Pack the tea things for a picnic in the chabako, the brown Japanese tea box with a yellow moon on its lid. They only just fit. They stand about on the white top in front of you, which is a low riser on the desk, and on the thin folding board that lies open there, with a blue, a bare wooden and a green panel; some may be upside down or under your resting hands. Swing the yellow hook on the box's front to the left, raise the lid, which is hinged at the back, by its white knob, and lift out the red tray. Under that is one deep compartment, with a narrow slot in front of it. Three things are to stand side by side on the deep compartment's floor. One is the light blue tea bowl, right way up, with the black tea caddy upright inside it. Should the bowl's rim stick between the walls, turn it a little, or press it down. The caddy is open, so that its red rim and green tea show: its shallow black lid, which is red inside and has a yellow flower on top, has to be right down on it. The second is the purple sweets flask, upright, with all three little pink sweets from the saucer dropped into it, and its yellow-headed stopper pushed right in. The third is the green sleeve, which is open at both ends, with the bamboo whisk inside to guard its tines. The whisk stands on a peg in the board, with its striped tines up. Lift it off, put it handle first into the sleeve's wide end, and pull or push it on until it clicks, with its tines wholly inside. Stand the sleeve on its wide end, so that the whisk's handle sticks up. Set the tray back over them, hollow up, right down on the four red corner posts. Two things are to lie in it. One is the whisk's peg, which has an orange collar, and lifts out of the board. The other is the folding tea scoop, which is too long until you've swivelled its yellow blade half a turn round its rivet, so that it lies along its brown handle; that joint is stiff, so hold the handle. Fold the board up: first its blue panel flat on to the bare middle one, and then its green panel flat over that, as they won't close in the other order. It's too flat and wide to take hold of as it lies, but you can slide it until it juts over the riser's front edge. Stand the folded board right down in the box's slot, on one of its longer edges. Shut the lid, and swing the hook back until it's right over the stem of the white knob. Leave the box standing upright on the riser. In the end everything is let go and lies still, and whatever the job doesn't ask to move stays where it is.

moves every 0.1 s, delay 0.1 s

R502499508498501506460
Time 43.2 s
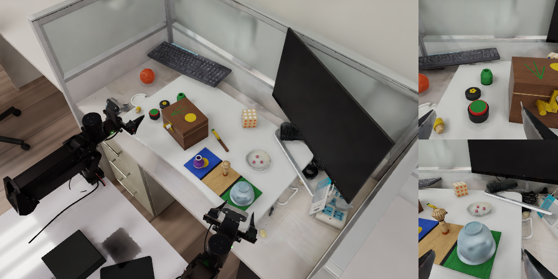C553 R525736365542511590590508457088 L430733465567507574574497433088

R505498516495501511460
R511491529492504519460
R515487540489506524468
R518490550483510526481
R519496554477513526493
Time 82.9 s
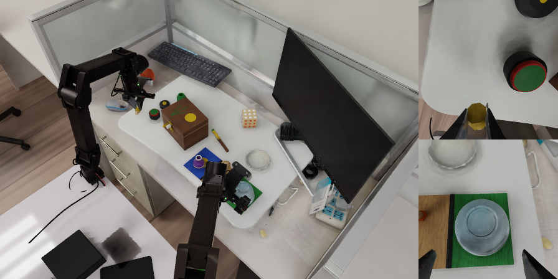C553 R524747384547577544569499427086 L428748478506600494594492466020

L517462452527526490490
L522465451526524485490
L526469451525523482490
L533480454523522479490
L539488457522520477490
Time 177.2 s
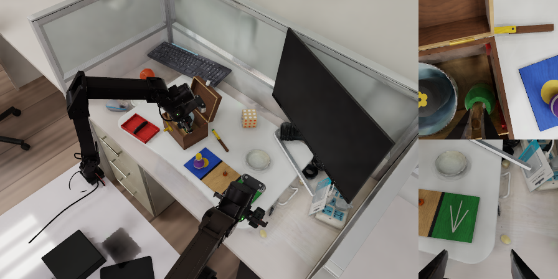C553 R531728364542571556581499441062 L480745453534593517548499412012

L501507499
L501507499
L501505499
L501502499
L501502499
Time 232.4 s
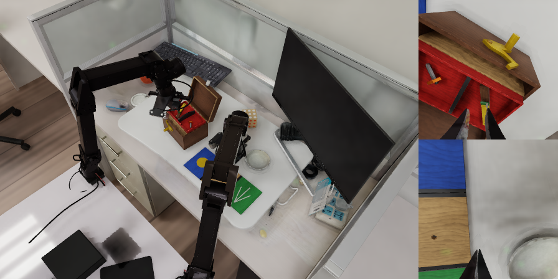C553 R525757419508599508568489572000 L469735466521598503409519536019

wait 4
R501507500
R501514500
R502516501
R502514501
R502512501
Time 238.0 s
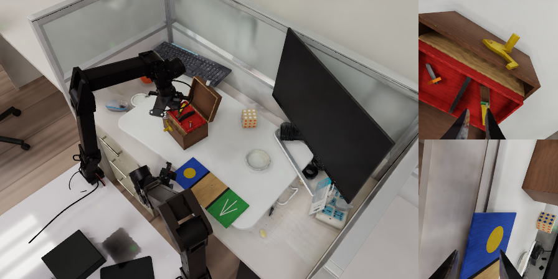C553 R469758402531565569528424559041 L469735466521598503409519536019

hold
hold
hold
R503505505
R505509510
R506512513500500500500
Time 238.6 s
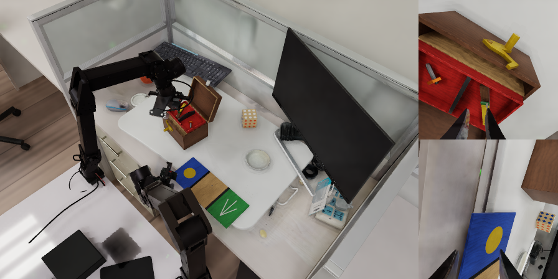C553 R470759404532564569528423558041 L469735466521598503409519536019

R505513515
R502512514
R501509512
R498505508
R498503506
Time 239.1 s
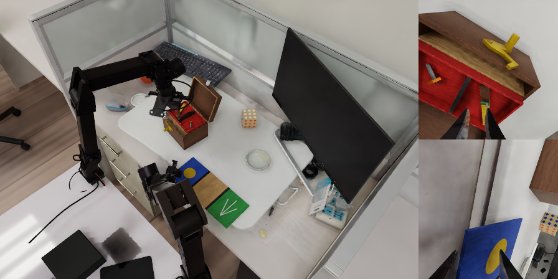C553 R473764409534564569527423558041 L469735466521598503409519536019

R497498504503504507500
R497493503505509512500
R498487502510518522500
R499483500512524528500
R501480498514527532500
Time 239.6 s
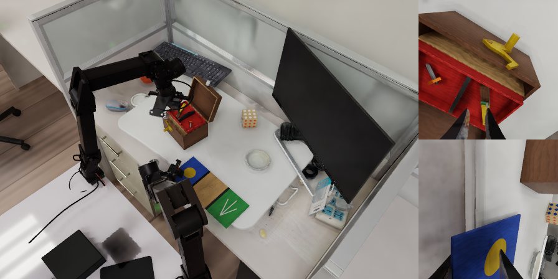C553 R473762410534564569548425546041 L469735466521598503409519536019

R502480497515528534500
R503481494515529534500
R503482492515529535500
R505482489515529535500
R507483487515529534500
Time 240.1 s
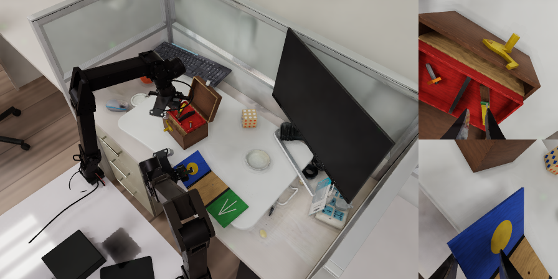C553 R476753408533564570590456498041 L469735466521598503409519536019

R510486483514529534500
R512487480514529534500
R515491477513528532500
R516495475513527531500
R517502475512525529500
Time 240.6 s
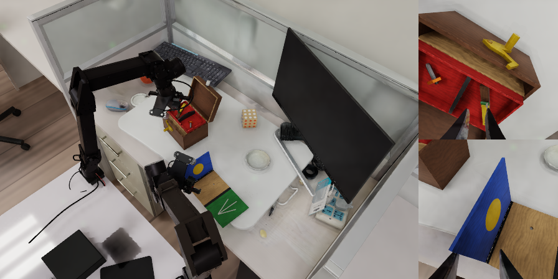C553 R482746399533563570587508451041 L469735466521598503409519536019

R517505476511524528500
R516511478511524528500
R515515480512523528500
R513519484512523528500
R510519489513523528500
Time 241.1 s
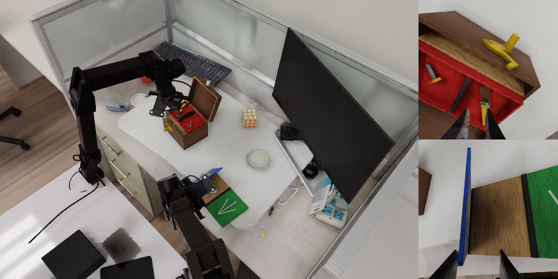C553 R491751387534564569550549429041 L469735466521598503409519536019

R504516490512520525500
R500511490510516521500
R495502489506509513500
R491497487503503506500
R495498490
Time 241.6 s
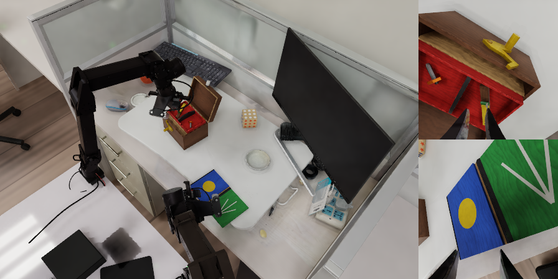C553 R492756382532564570514570430041 L469735466521598503409519536019

R500501495
R501501498
hold
hold
R501493492499502501494
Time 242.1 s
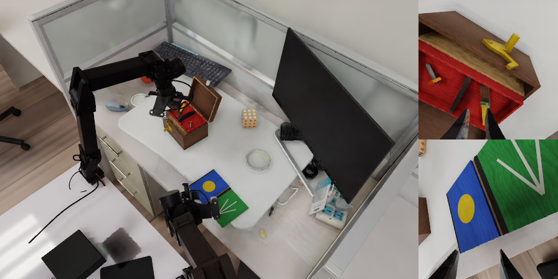C553 R492756380532564570513570430041 L469735466521598503409519536019

R502486484499503502494
R504474470500504502500
R505466459500505502500
R515466447502511505500
R525471440504517508500
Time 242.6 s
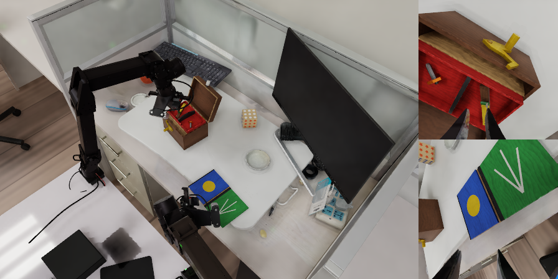C553 R492743369531563571506573432036 L469735466521598503409519536019

R522486460502513505500
R514497483500508501500
R504500497499503500500
R502499499
hold
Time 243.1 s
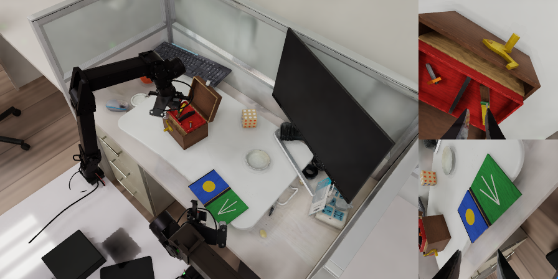C553 R497738356536564568493575434036 L469735466521598503409519536019

hold
hold
hold
hold
R504506502502502501500
R508513503503504502500
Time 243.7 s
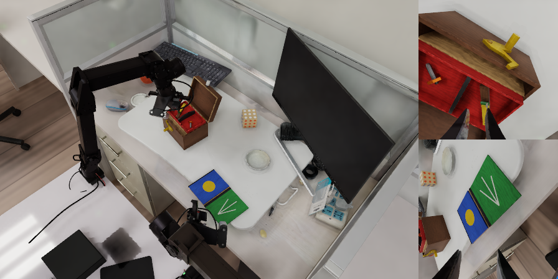C553 R498738356536564568493575434036 L469735466521598503409519536019

R513524506505506504500
R515532508506508506500
R514535510507507508500
R513534511507506508500
R508525510506504506500
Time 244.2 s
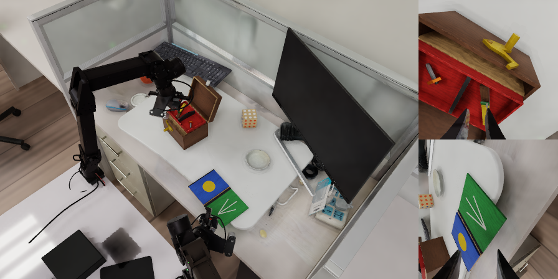C553 R507752358544561566478579443036 L469735466521598503409519536019

R503517509505501505500
R499507507504499504500
R497502505502498502500
R496500504501498501500
R496501503
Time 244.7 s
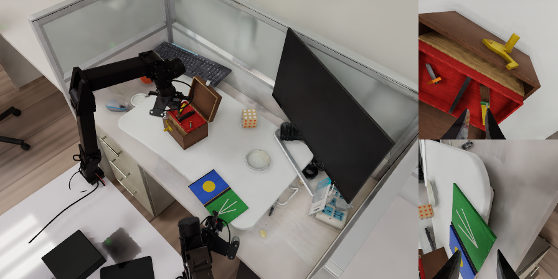C553 R510758360545559567472580448036 L469735466521598503409519536019

R496500503
R497500502
R498500501
hold
hold
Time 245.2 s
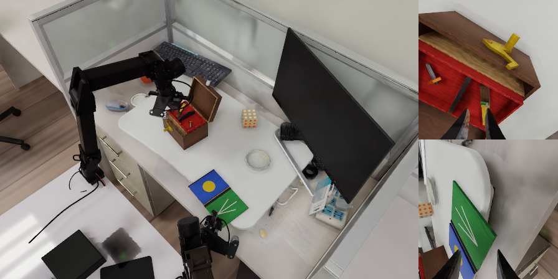C553 R509758360544559568472581448036 L469735466521598503409519536019

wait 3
R501504505501499501500
R503508510502498502500
R505510515501498502500
R506509517
R505506515
R504503512502498499500
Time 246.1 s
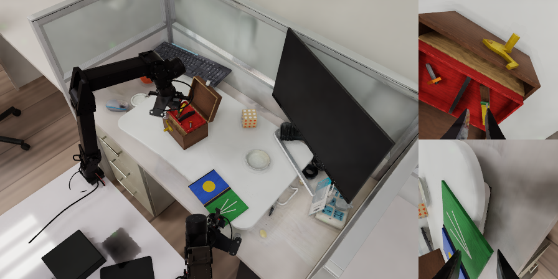C553 R511763365541561568470580448036 L469735466521598503409519536019

R503502509
R502501506
R501495503498495495500
R499490501495491490500
R497481501489483481500
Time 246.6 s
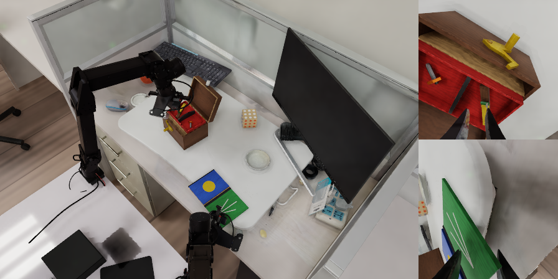C553 R512764367541559569475580446036 L469735466521598503409519536019

R497476501484478473500
R495473503482476469500
R493473505481476469500
R491475508482478470500
R489477511483479471500
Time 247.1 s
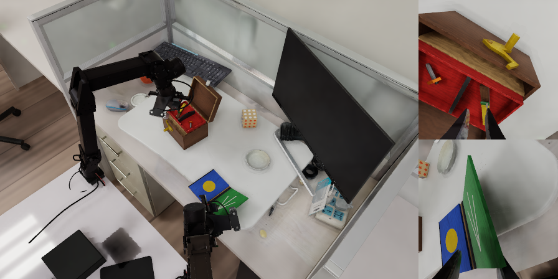C553 R508752370539560570527565429036 L469735466521598503409519536019

R488481515484480472500
R487483519485480473500
R487488522485480472500
R487491524485479472500
R487496526485478471500
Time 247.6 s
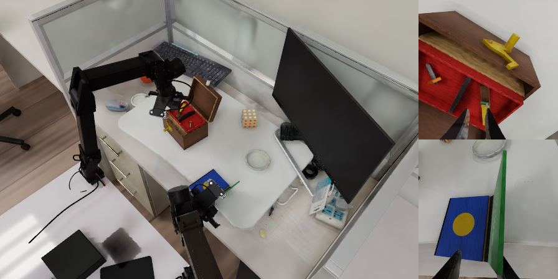C553 R500746379541562567572524435036 L469735466521598503409519536019

R487498527485476470500
R487503524484475469500
R487506522483474468500
R489509518483474467500
R490510516483474467500
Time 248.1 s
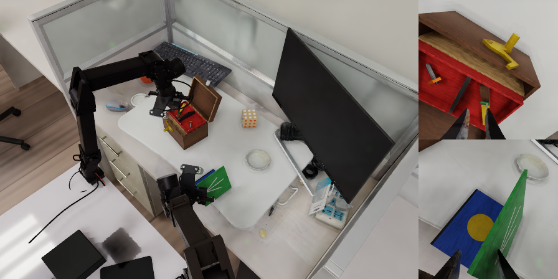C553 R493749390542562567591471470036 L469735466521598503409519536019

R491511512483474467500
R492512510483473467500
R493509505486478473500
R493506499489483479500
R493499493495492487500
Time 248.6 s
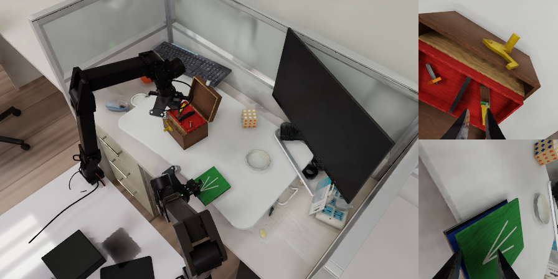C553 R488756393542561567570431518036 L469735466521598503409519536019

R494495488499497494500
R498495490
R502497496
R503498499
R503498499
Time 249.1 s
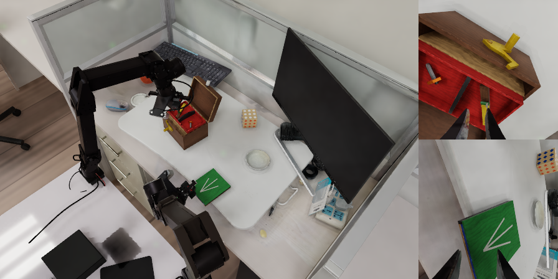C553 R485755391542560568564427525036 L469735466521598503409519536019

R503498499
R503498499
R502498499
hold
hold
hold
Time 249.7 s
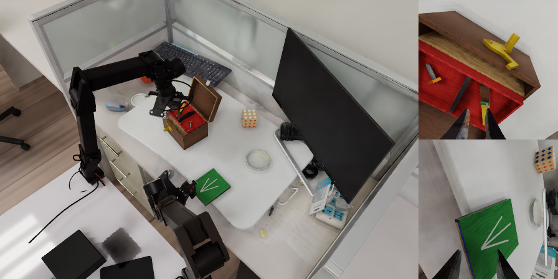C553 R486755390543559568563426524036 L469735466521598503409519536019

hold
R504494498500503503500 L491497498500500499517
R508488496501506505500 L483494496500500498517
R516477492503510511500 L472489486500500494509
R521470487504514515500 L465486478500500491500
R527464483505518520500 L478488459500501483500
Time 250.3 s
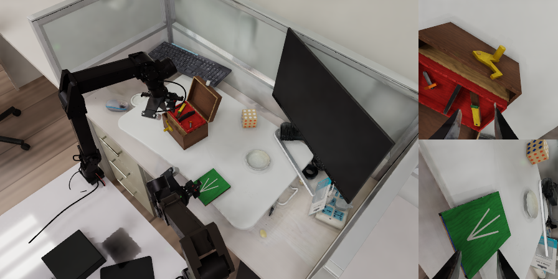C553 R490748388545560566571431514036 L461732462525597503409523536035

R532464479506522523500 L494492444500501477500
R533471477507523525500 L508494436497502473500
R533479477508523525500 L514495437493501472500
R532489478509523525500 L517495437489502473500
R532494480511523525500 L517494436485503473500
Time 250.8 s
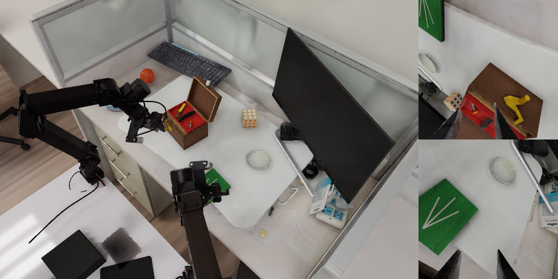C553 R507732378546567558589461475036 L458730434558582498425554539035

R529501482511521523500 L516493435481505474500
R527506484511520522500 L516492435478506476500
R518507489509514516500 L522506445478507479500
R511504495509509511500 L527520455479507482500
R503501501506503506500 L531535476485504487500
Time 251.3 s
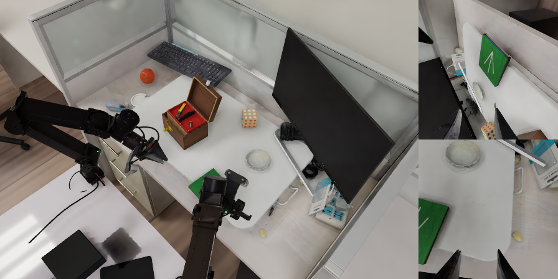C553 R522733369544572553581494441036 L465735404579554470453584526035

R499500504503499503500 L533540493491502490500
R498499504502498502500 L531538503495501491500
R498500504 L528533504497501491500
R498500504 L521520502498501491500
R498499503 L515510502499501492500
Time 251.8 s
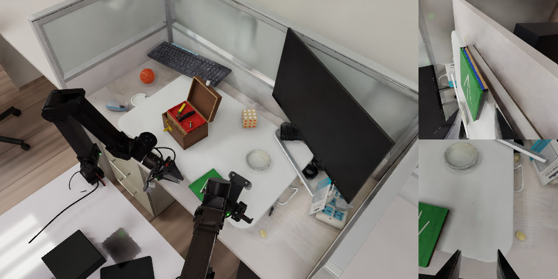C553 R523733369543572555579499439036 L477759401581545461458589517035

R498499502 L509500500499501494500
L504496500500500496500
L502495500
L501497500
L501497501
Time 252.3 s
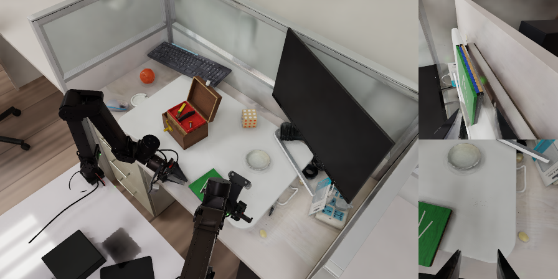C553 R522733369542571556580500440036 L480761401582541461463591517035

L501498501
hold
hold
hold
hold
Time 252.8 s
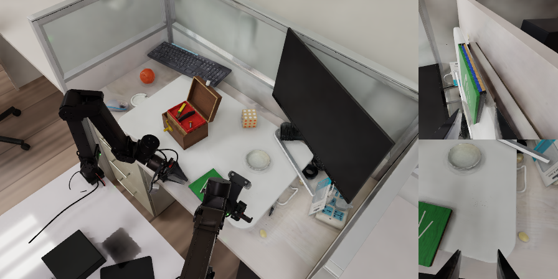C553 R522733369542571556580500440036 L480760402583540461464592517035

L505502498
L511504496
L515504494
L515504493
L513504494
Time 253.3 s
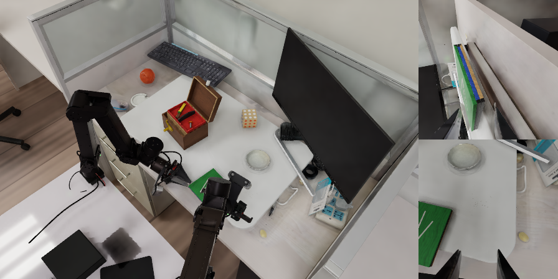C553 R522733370542571556580500440036 L484762400583540461463591517035

L511503495
L507501497499500499488
L503499498499500499488
L501498499499501499494
hold
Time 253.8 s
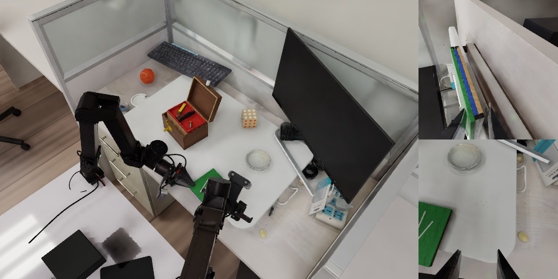C553 R522733370542571556580500440036 L487764399583540461464592517024

L500499498
L500499498
L501494499
L502490499
L502487498500500500494
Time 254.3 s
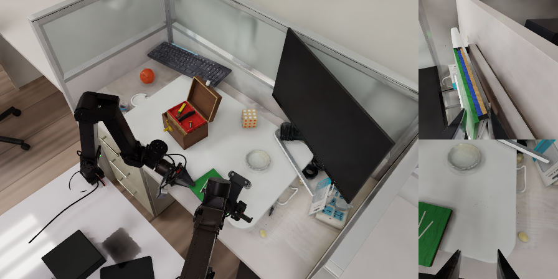C553 R522733370542571556580500440036 L488762398583539460465592517024

L502487499500500501494
L503486499
L504487499
L505487498
L505487498
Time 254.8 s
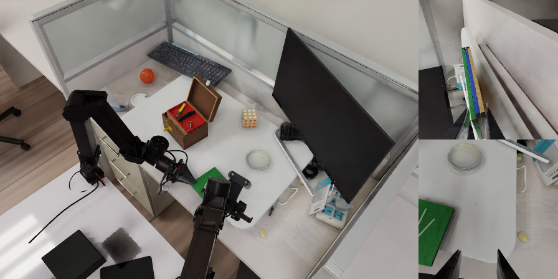C553 R522733370542571556580500440036 L489756398583539460464592517019

L505488498
L505489498
L503492499500499500481
L501496500500499500481
L501498500500499500488
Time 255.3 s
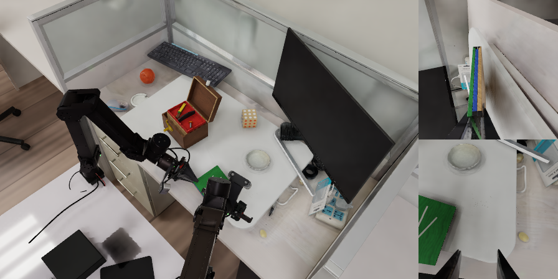C553 R522733370542571556580500440036 L491751397583539460464592517012

L501499500500499500488
L500499501500499500488
hold
hold
hold
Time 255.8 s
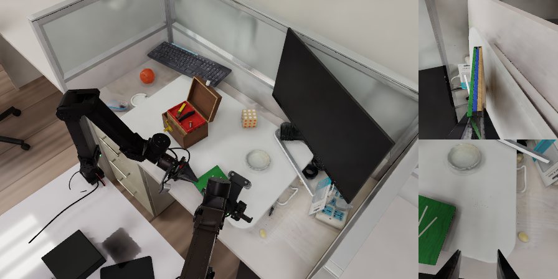C553 R522733370542571556580500440036 L491751397583539460464592516012

hold
L500489500
L500479500
L496465505493496505490
L490458510487491510490
L484463515480485517490
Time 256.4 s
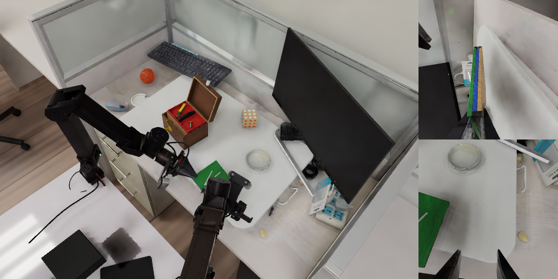C553 R522733370542571556580500440036 L490741398583540462460591511012

L480472519476481521490
L477477521473479523490
L477476521472478523490
L478475521472477521490
L478475520473476521490
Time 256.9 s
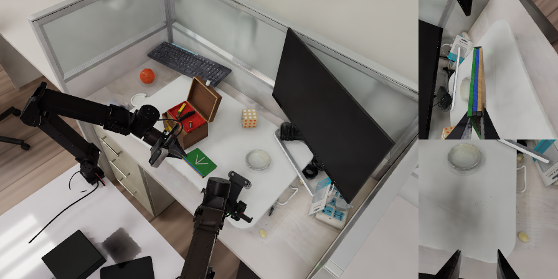C553 R522733370542571556580500440036 L481726407580552470440570462012

L478475520473475520490
L477475520473475519490
L477475520473474518490
L477475518473474518490
L478476516473474517490
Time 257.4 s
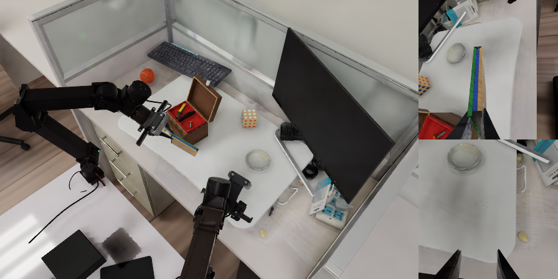C553 R522733370542571556580500440036 L471712418574564479452528417012

L479478516473473516490
L481484517474472516490
L484487517474472515490
L487493517474472515490
L489496517474472514490
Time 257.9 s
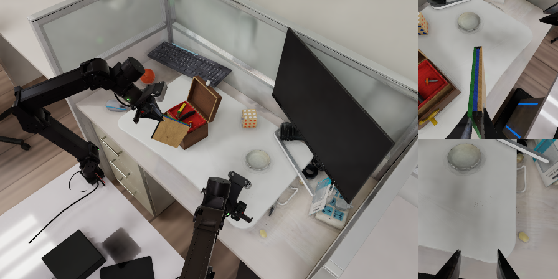C553 R522733370542571556580500440036 L462702428566573485495485401012

L491500517474472514490
L493502517475471514490
L495506518475471513490
L496509518475470513490
L497511518476470512490
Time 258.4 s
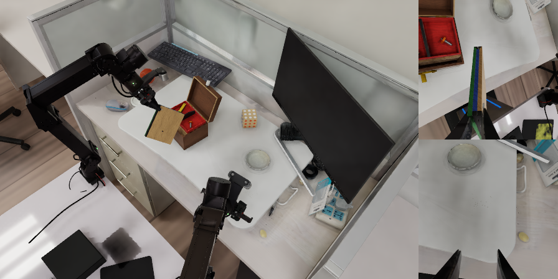C553 R522733370542571556580500440036 L459703438556582486546455424012

L498510518477469512490
L499510518477469512490
L499510518477468511490
L498511517477468511490
L498510517477467511490
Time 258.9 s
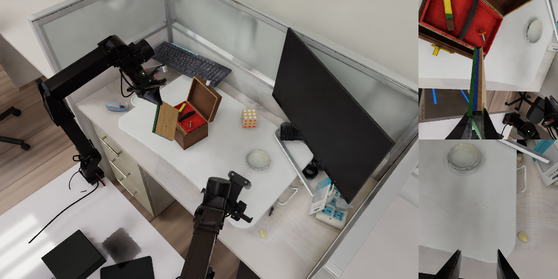C553 R522733370542571556580500440036 L458708449547587485583450475012

L499510517478467512490
L499510517478467512490
L498510517478467511490
L497510517478467511490
L498507512482473509490
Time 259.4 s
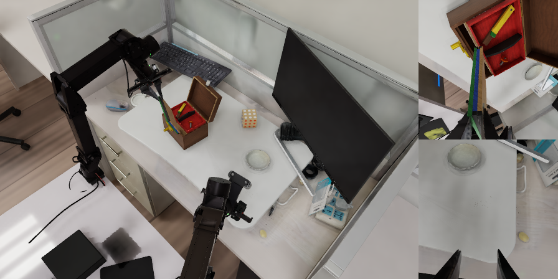C553 R522733370542571556580500440036 L457714460540590481588468536012

L499506507485479507490
L499502501491489504490
L500500498494496501490
L500499496496499500490
L500500496497500500490
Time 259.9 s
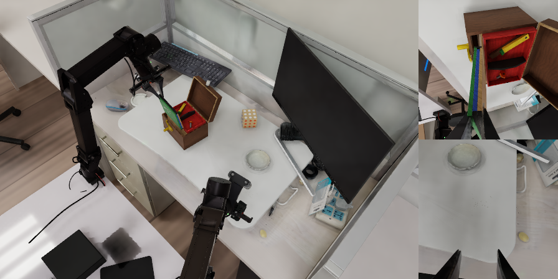C553 R522733370542571556580500440036 L457716464538590479578481559012

L500500496
L499500496
L500500497
hold
hold
